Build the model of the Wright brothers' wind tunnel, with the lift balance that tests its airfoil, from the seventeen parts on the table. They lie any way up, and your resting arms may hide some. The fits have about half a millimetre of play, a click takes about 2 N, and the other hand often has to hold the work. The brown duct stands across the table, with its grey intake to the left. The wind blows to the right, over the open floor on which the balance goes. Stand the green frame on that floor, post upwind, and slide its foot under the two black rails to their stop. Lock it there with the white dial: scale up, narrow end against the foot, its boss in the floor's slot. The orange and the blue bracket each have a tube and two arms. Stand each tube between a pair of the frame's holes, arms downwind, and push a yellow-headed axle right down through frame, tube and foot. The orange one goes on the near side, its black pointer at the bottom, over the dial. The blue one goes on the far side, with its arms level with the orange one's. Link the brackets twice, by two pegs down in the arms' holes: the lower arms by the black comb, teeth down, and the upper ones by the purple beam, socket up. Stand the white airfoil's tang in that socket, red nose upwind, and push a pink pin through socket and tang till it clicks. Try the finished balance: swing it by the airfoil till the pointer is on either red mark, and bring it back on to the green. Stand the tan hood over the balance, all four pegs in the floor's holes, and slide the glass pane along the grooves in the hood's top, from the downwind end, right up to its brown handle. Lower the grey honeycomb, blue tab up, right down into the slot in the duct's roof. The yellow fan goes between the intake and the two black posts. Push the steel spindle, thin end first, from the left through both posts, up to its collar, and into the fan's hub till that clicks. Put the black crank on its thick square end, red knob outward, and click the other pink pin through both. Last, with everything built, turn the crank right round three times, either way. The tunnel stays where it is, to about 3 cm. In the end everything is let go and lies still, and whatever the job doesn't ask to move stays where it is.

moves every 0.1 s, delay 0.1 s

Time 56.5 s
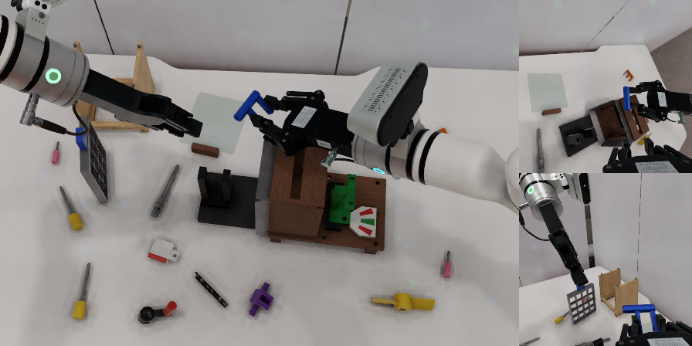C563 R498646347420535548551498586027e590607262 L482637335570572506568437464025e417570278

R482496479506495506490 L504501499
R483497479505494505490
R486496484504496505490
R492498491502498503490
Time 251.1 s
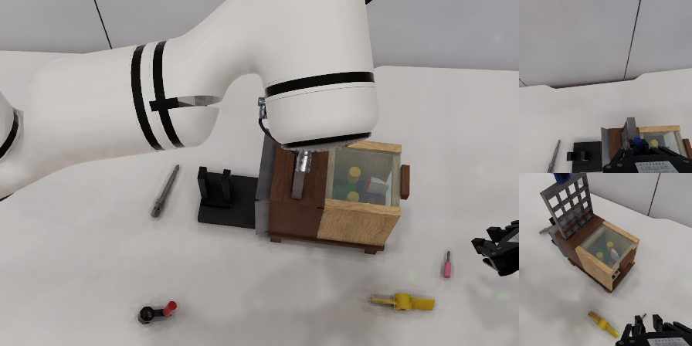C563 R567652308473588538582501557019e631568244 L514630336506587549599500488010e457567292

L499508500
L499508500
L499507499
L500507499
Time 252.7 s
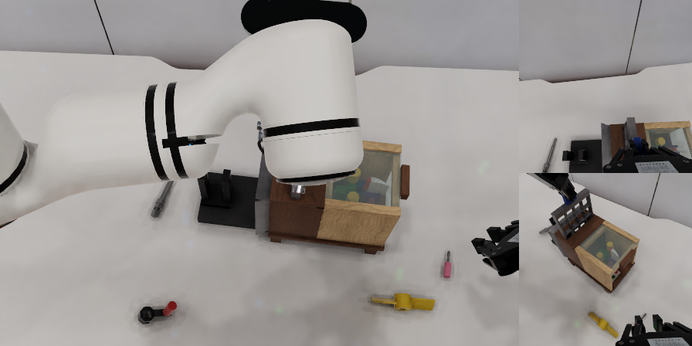C563 R567652308473588538582501557019e631568244 L514641336506587549599500488010e456573291

L500507500
L499507499
L499508499
L500508499
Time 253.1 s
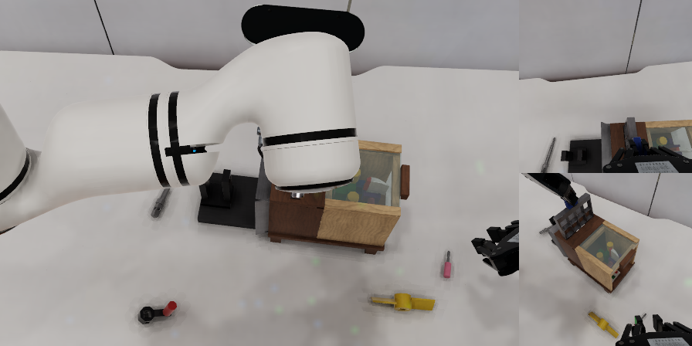C563 R567652308473588538582501557019e631568244 L514643336506587549599500488010e456575291

L500507500
L499508500
L499507500
L499507499
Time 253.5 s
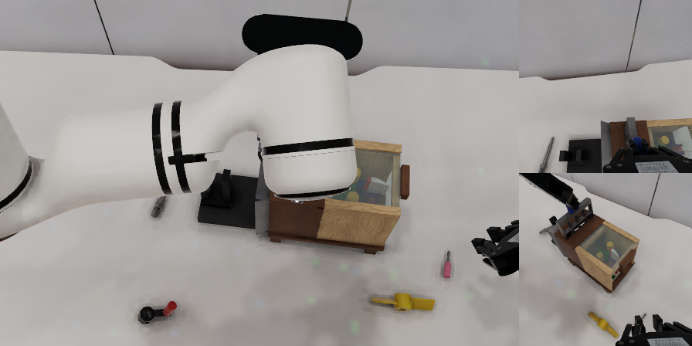C563 R567652308473588538582501557019e631568244 L514646336506587549599500488010e456576290

L500508499
L500508500
L499507500
L499508499
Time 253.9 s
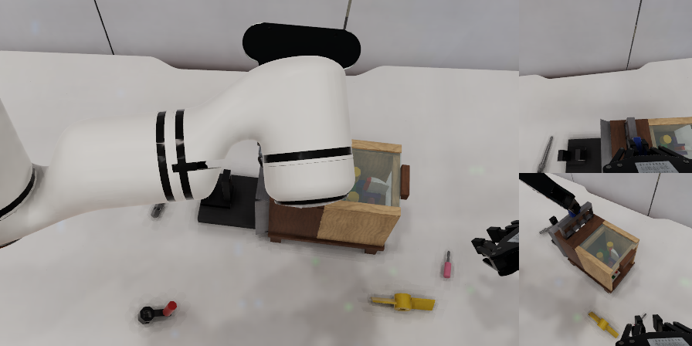C563 R567652308473588538582501557019e631568244 L514648336506587549599500488010e456577290

L499508499
L500507500
L500508500
L500507499
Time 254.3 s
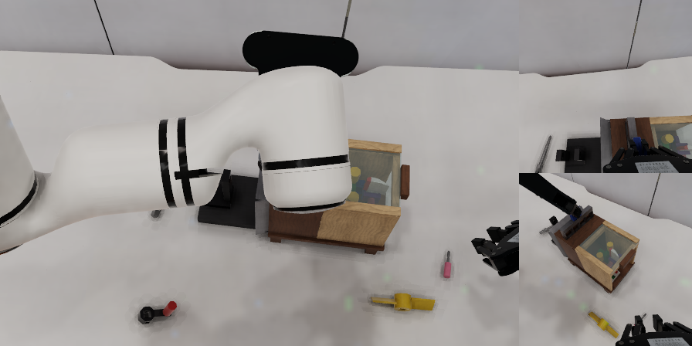C563 R567652308473588538582501557019e631568244 L514651336506587549599500488010e456579289

L499507499
L499508500
L500508500
L500507499
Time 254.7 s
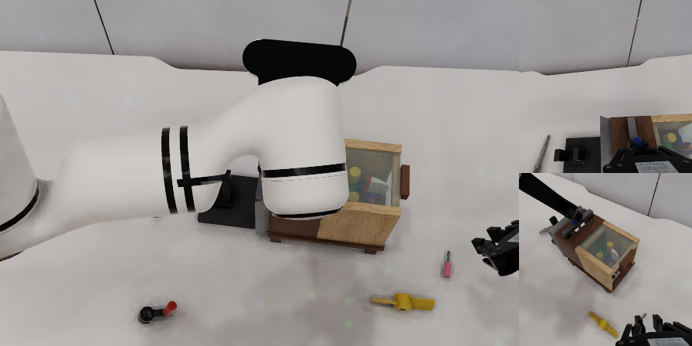C563 R567652308473588538582501557019e631568244 L514654336506587549599500488010e456580289

L499507499
L499507500
L500507500
L500506499
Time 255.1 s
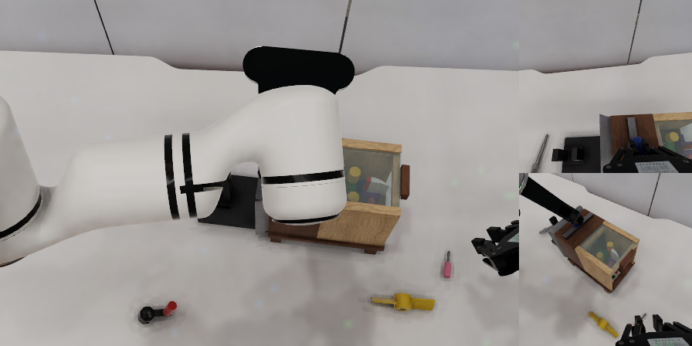C563 R567652308473588538582501557019e631568244 L514656336506587549599500488010e456581288

L500505499
L499505500
L499504500
L500502499
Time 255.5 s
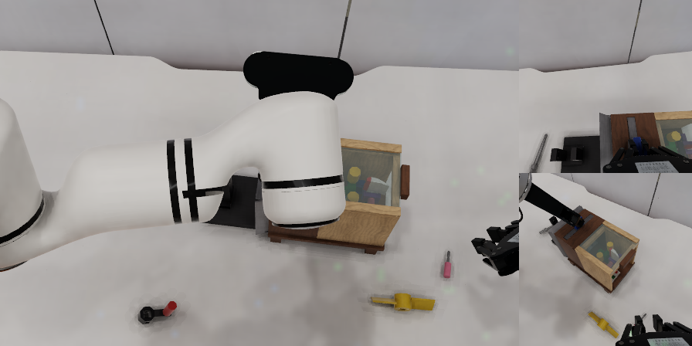C563 R567652308473588538582501557019e631568244 L514657336506587549599500488010e456582288

L500501499
L499502499
L499502499
L499501500
L500501499
L500501499
L500500500500500500514
L500499501500500500509
L499489495500500500506
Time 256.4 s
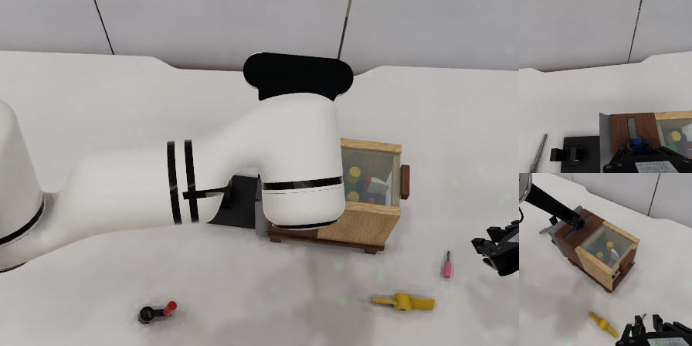C563 R567652308473588538582501557019e631568244 L514658336506587549599500488019e456581288

L498479489
L502478486499508501500
L505482485497515503500
L508488484496516503516
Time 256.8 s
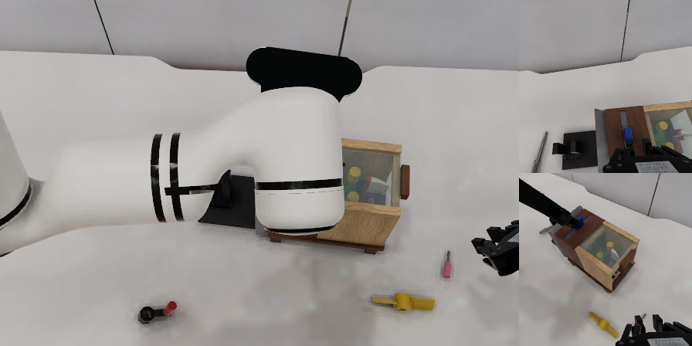C563 R567652308473588538582501557019e631568244 L515650330510589545597501477019e454578289

L511493482497517502516
L513500480497517501510
L513505481497517502500
L513510482497517501500
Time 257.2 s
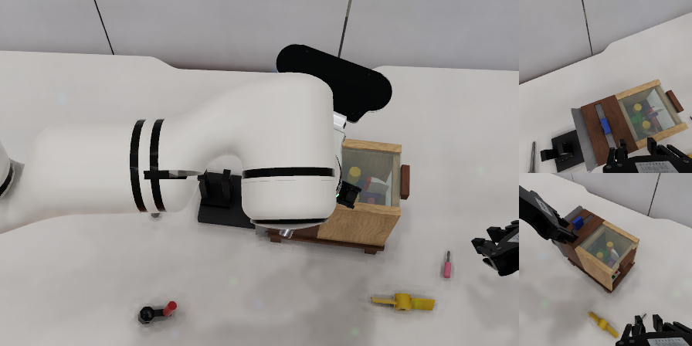C563 R567652308473588538582501557019e631568244 L521650322518591537588502452034e452576290

L514511483497517500500
L512513483497517500500
L513514484498517500500
L513515485498517500500
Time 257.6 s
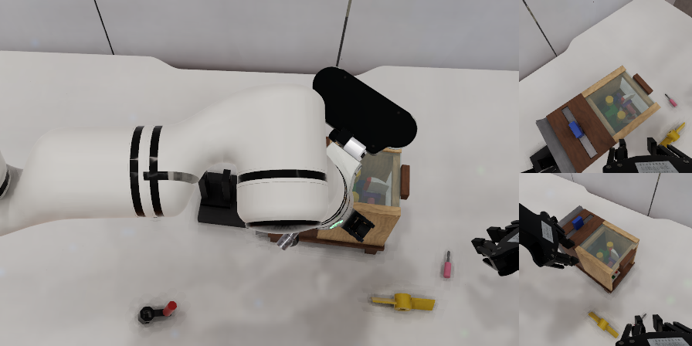C563 R567652308473588538582501557019e631568244 L527655315527592528571501430034e452577290

L514516484498517499500
L513517485498517498500
L513518486498517498500
L512518487499516498500
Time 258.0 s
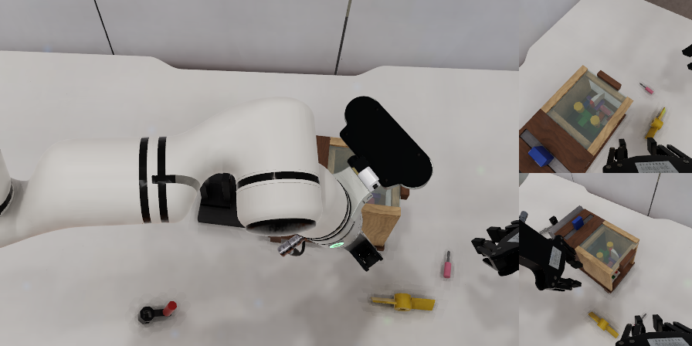C563 R567652308473588538582501557019e631568244 L533662309534592518550499413034e452580289

L513519486499517498500
L513519487499517497500
L513519488500516496500
L512521488500516496500
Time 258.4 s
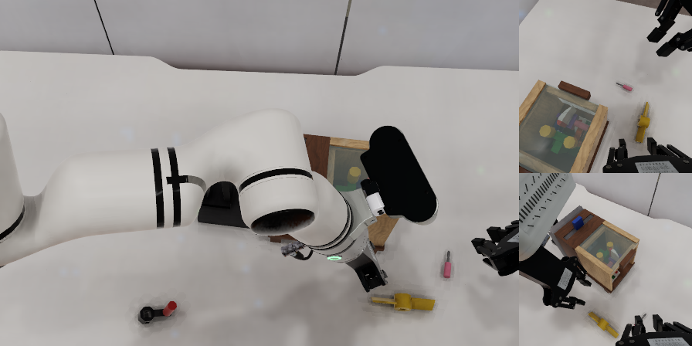C563 R567652308473588538582501557019e631568244 L538670305542591509524498403034e453584287

L512521489500516496500
L507512493499508498500
L506510493499506498500
L508512494500510497500
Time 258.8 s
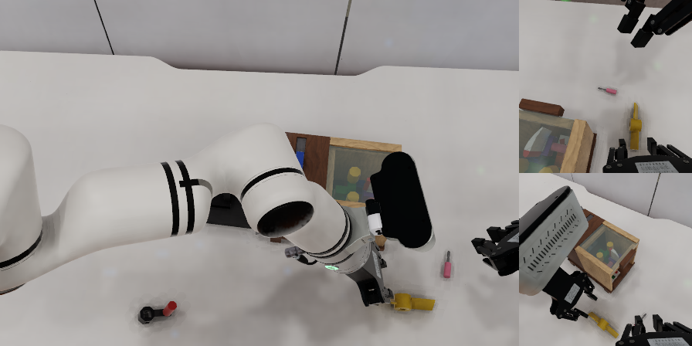C563 R567652308473588538582501557019e631568244 L542676302546589502506499400034e455588285

L508513494499509497500
L506507495499505498500
L504506496499502498500
L504506498500503499500
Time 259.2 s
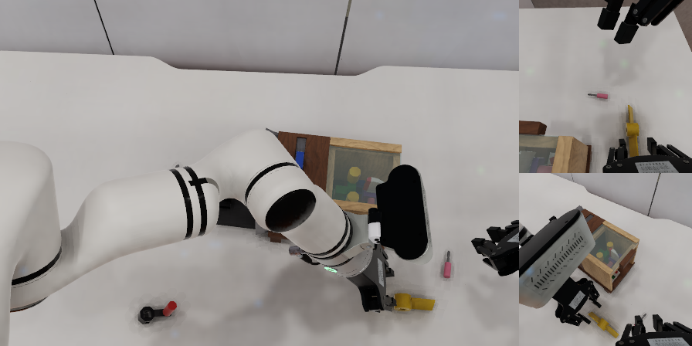C563 R567652308473588538582501557019e631568244 L545680300549587497496499400034e458590283

L503507498500502499500
L505505497
L504506498500502499500
L503506498
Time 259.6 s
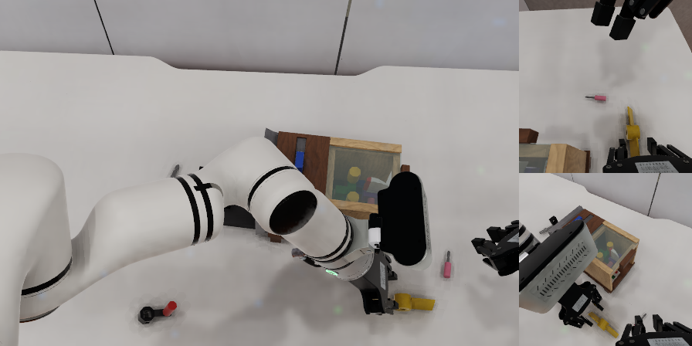C563 R567652308473588538582501557019e631568244 L546683300550587496492500400034e459592282

L503504498499501499500
L502502499
Le502497502
Le501496503
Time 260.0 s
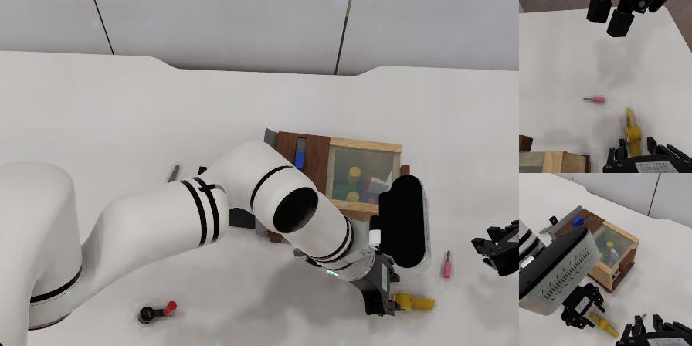C563 R567652308473588538582501557019e631568244 L546685299550586495491499400034e461593282

L501498502
L500499502
hold
hold
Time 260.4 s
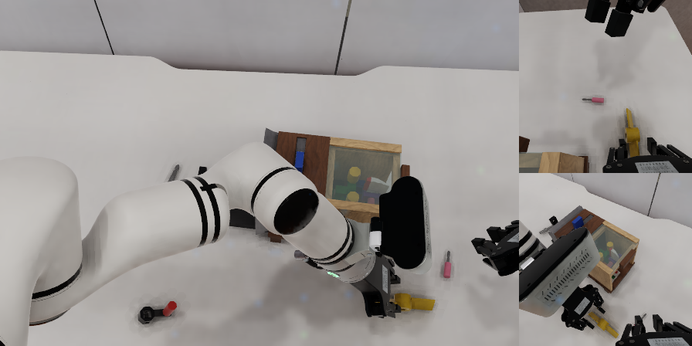C563 R567652308473588538582501557019e631568244 L547684300551586495491499400034e461593282

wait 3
L503504499
L507509497
L510511496
L509509496
L507507497
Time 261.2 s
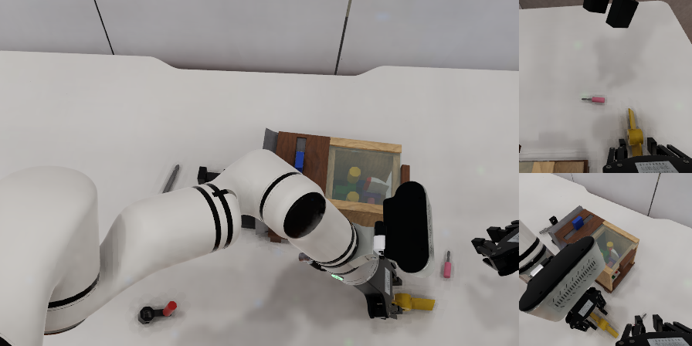C563 R567652308473588538582501557019e631568244 L548688300550586495491500400034e465594280

L506506497
L506505497
L505505497
L505505498e509498499
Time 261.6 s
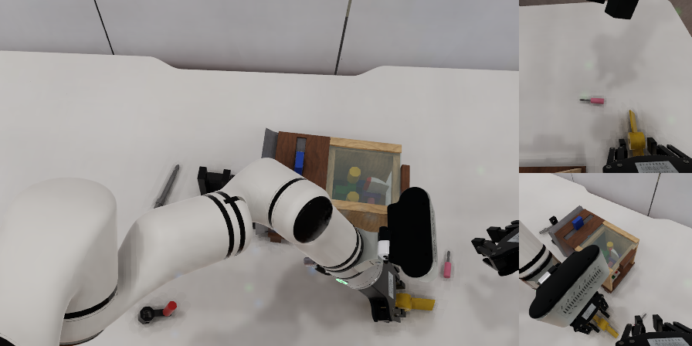C563 R567652308473588538582501557019e631568244 L550691299550586495491500400034e467595279

L504504498e507497501
L505500500
L503500499500500500494
L502501499500500500494
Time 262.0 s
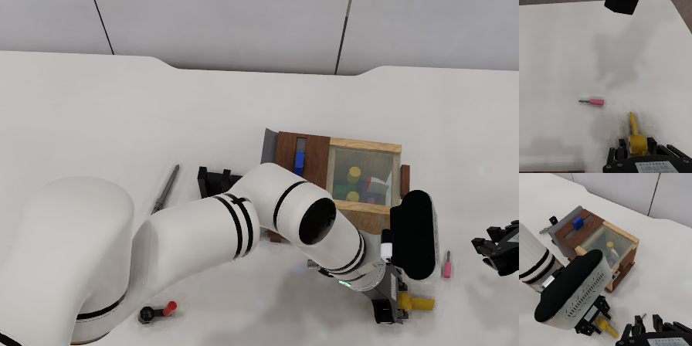C563 R567652308473588538582501557019e631568244 L551692299550586495491499400032e469594279

L500501499500500500476
L499500500500500500479
L499500500500500500488
L499501501500500500489
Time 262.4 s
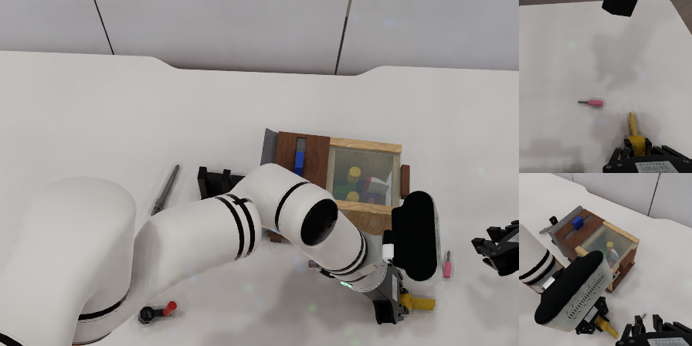C563 R567652308473588538582501557019e631568244 L551692299550586495491500400020e469594279

L500501500500500500489
L500501499499499500489
hold
hold
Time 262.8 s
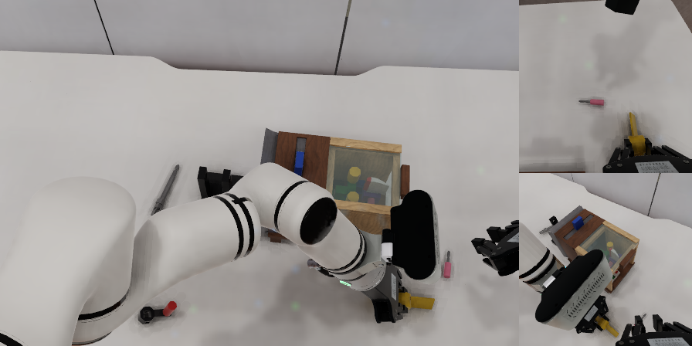C563 R567652308473588538582501557019e631568243 L551692299550586495491499400020e469594279

hold
hold
R498500495500504506516 L498490500501502498490
R495500491499509512516 L496480500501504497490
R497502487497511514510 L493478505503507492490
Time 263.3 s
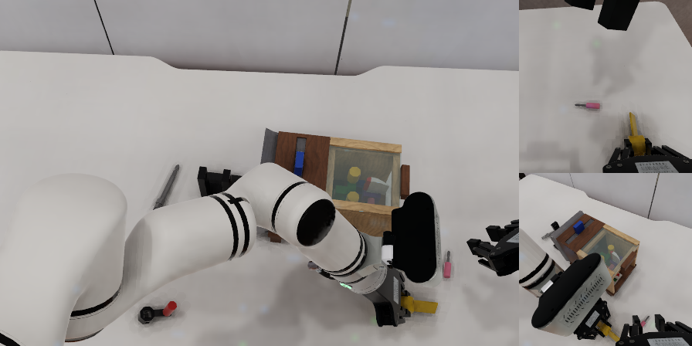C563 R565652307468586539585508552033e632569239 L551688297552585493488500401020e465594280

R497501488497511515500 L492480506505510488490
R499502488496512515500 L490482503504509487490
R499502488495512515500 L490482502504509487490
R498501488495511515500 L488483501505509487490
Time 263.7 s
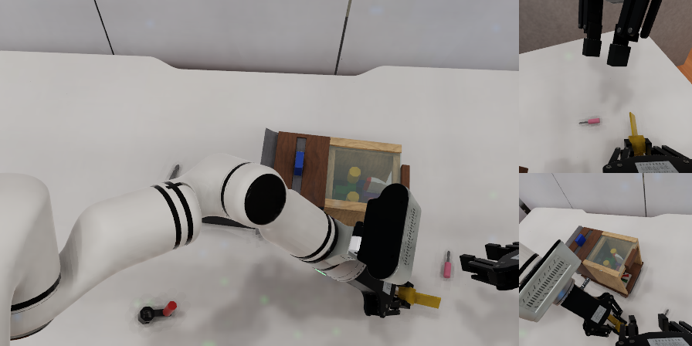C563 R563652302455580540588530538035e633570229 L549679298566574490472513405020e454596279

R497501489495511515500 L488484500505509487490
R497502489494510515500 L488484499505508487490
R496501488494510516500 L488484500505507487490
R496501489493511516500 L488485499506508487490
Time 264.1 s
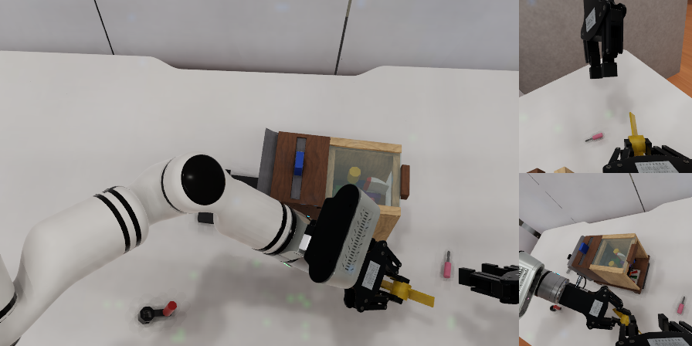C563 R561652297444572541583550524035e632573220 L545671298578561487462530412020e446601275

R495503487492510516500 L489485498506507487490
R494502489492509516500 L490484497506507486490
R493502489492509516500 L491484497506507486490
R493502490492508516500 L495492497502503492490
